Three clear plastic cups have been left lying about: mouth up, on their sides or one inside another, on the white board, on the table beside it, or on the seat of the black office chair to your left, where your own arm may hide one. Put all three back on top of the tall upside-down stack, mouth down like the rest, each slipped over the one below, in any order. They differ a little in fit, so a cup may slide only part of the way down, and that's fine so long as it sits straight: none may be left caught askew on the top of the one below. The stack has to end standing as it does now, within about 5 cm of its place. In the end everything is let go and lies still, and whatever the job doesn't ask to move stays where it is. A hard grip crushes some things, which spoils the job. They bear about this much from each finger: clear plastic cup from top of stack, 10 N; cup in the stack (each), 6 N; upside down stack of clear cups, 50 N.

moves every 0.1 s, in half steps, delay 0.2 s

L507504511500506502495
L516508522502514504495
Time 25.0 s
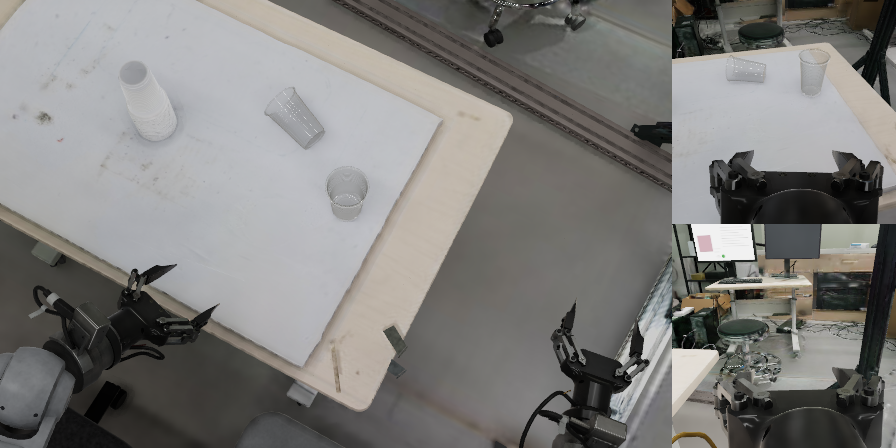C571 R594782320533527590594500466088e530774171 L445784328554560559574500432088e379733198

L533518547503526510495
L545526566503536514495e416504656
L555526581506544519495e414488696
L553532583505546524495
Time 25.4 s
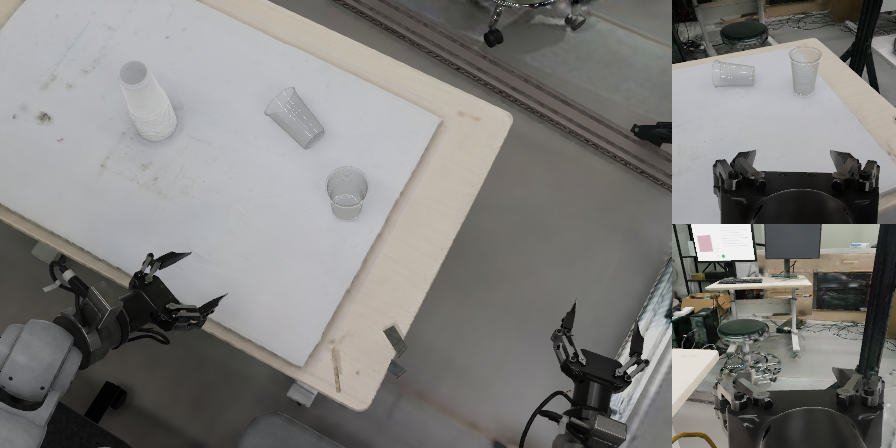C571 R594782320533527590594500466088e530774171 L450787335559562552563504423083e372735212

L553528583503544524495
L549524585503542526495
L543520580503540526495e499422697
L534516577505538526495e519426673
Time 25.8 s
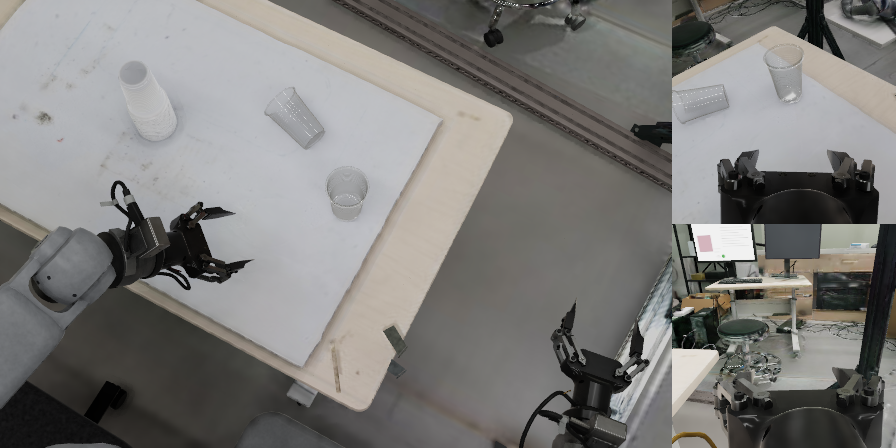C571 R594782320533527590594500466088e530774171 L462792351562571534534514407077e361730253

L526516570505534528500
L525510568505530526500
L531502565505528524500
L531500561504528522500
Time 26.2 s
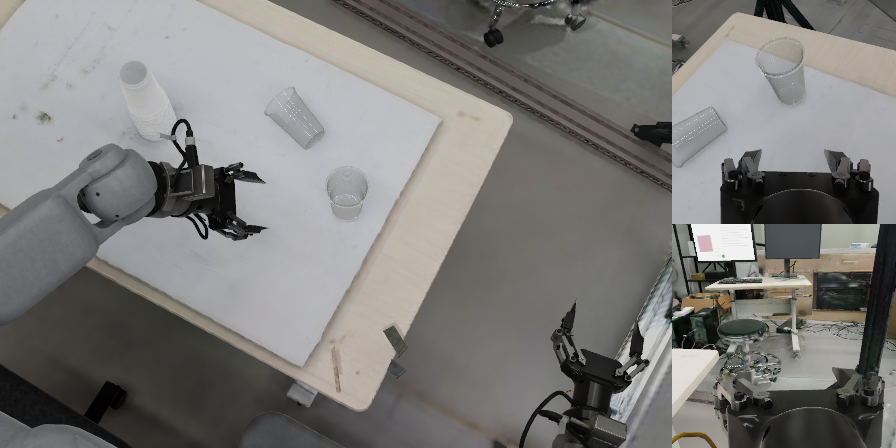C571 R594782320533527590594500466088e530774171 L469796365555581519504521402071e366722285

L528498557504526522500
L524498558505526524500
L526498554507526523500
L524496554507524523500
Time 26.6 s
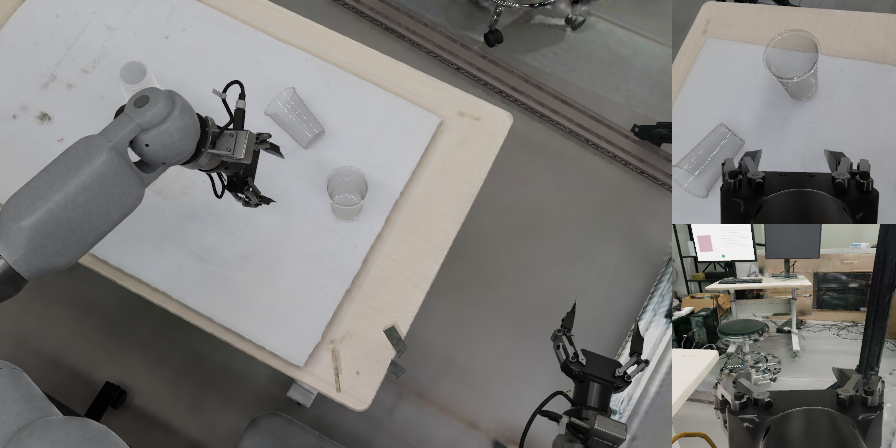C571 R594782320533527590594500466088e530774171 L474797376542590511479522405071e380728301

L521496550505526528500
L521494550505526530500
L521494550505526530500e577462564
L519494550507526531500e579452562
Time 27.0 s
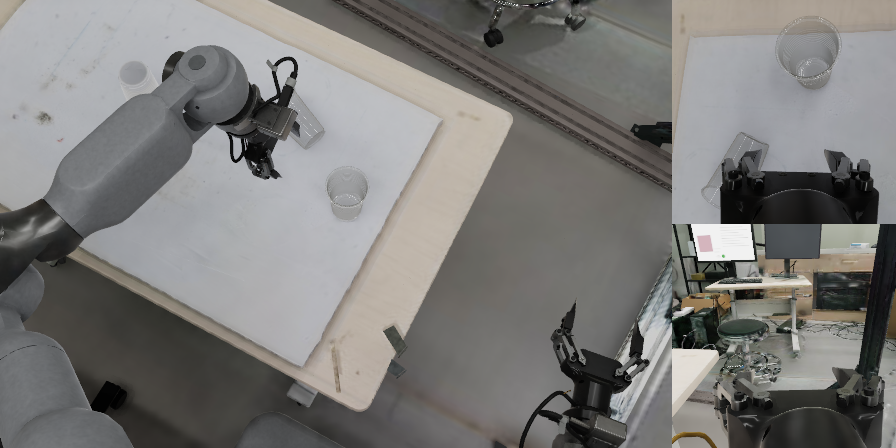C571 R594782320533527590594500466088e530774171 L478797386526596509457519412071e395728314

L512490553510528537500
L515490549508528539500
L514490541508524533500
L510492535507520529500e566454531
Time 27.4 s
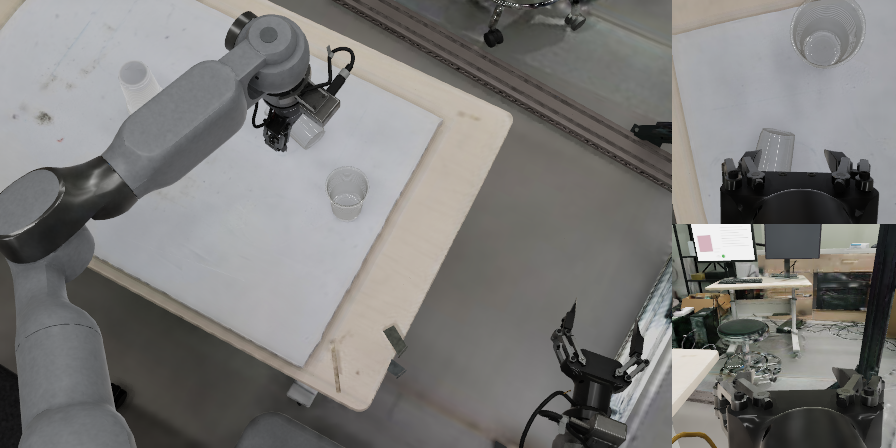C571 R594782320533527590594500466088e530774171 L481796396503599511436511424071e411721325

L501494524506512521500e543452524
L500492520506508515500
L497498510503504508500
hold
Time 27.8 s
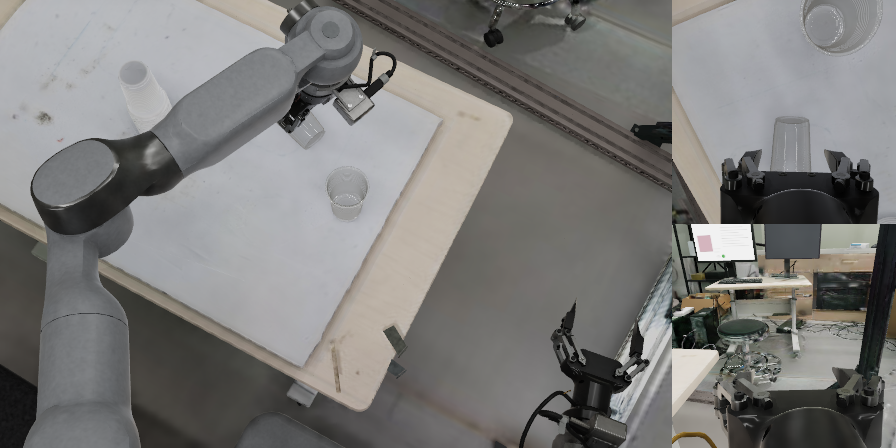C571 R594782320533527590594500466088e530774171 L483794402487598516426501433071e424714331

hold
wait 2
L494518505500500500495
L493534507500500500495
L490556505498500502495
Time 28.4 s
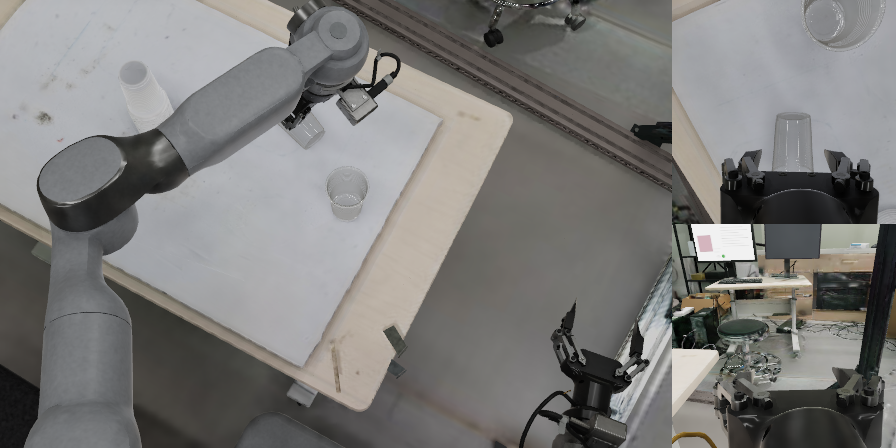C571 R594782320533527590594500466088e530774171 L483794403485597517425500434071e425713331

L493566507498502502495e514504500
L490562505498502500495e510500501
L485548510500500502495
L493532507500500500495
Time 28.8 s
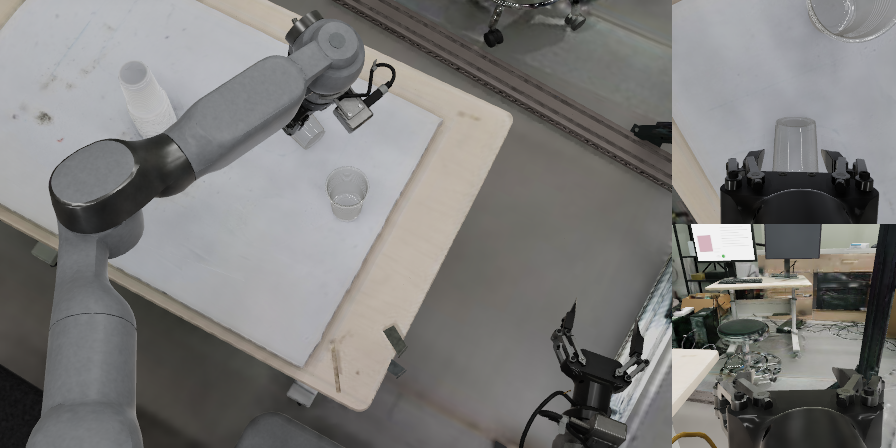C571 R594782320533527590594500466088e530774171 L482805404485597517424500435064e427715331

L498524500500500500495
L498510500500500500495
L500506498500500500495e502492502
L502502498500500500495
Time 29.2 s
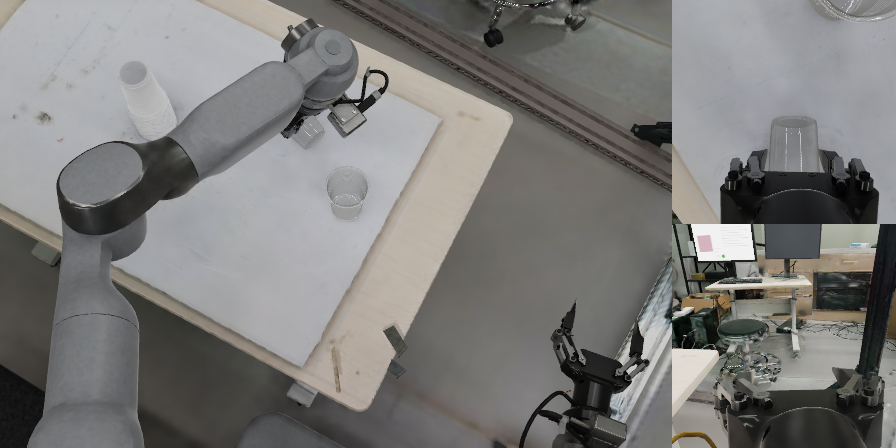C571 R594782320533527590594500466088e530774171 L480811406485597517424500435058e428716331

L500498502500500502495
L502498502500500500495
L502500500500500500495
L500500500500500500495
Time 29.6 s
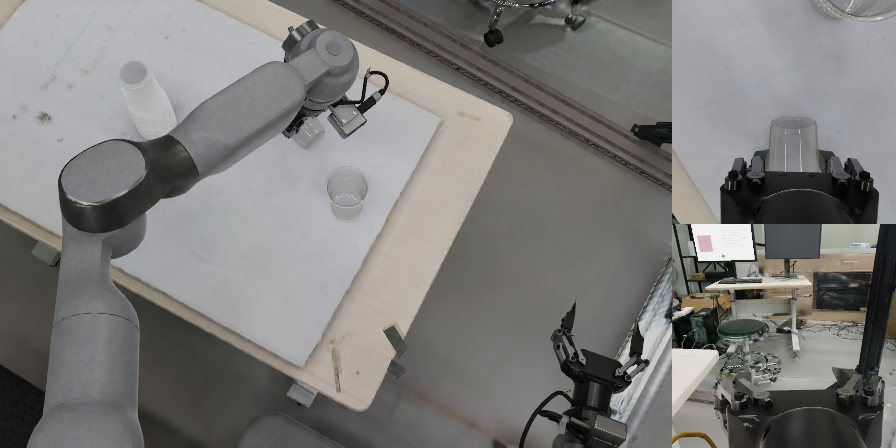C571 R594782320533527590594500466088e530774171 L480811406485597517424500435051e428715331

L500500498500500500495
L500484498500500498495
L500468500500500498509
L494442505496490484500
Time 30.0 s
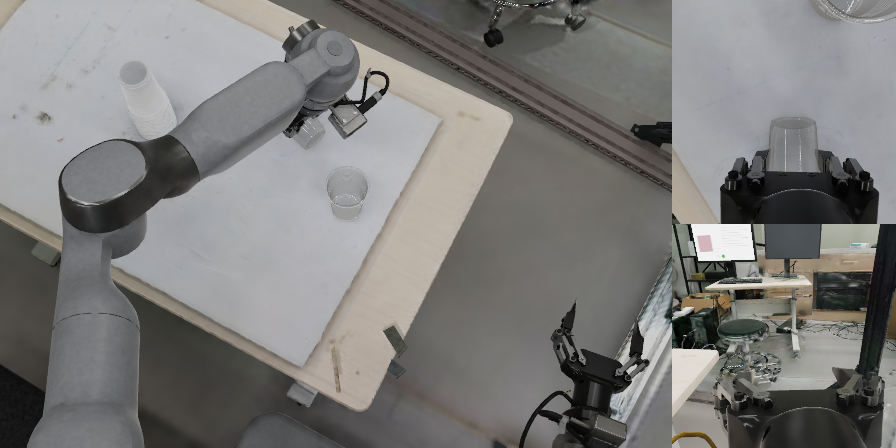C571 R594782320533527590594500466088e530774171 L480811405485597517424500435050e428715331

L492426505493480469500
L471422513492474461500
L469428509489474457500e412470481
L471448507492480465500e430474481
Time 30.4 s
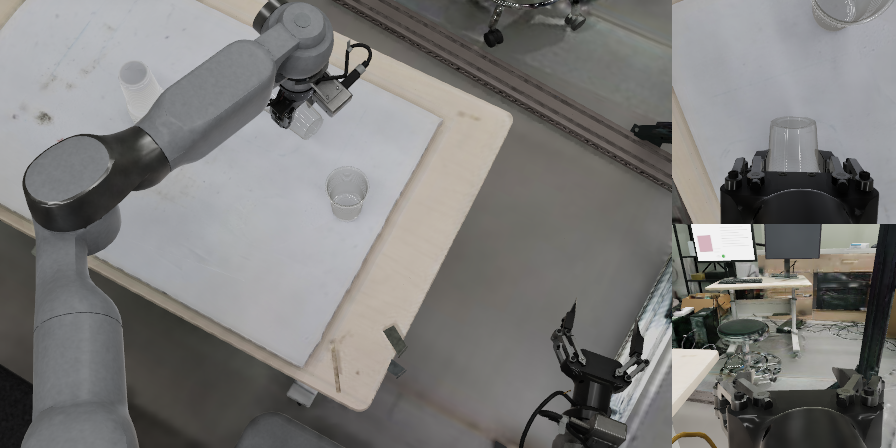C571 R594782320533527590594500466088e530774171 L479799405499599512431508428050e419711331

L471464509498486478500
L490484501499494488500
L498496500
L504500500
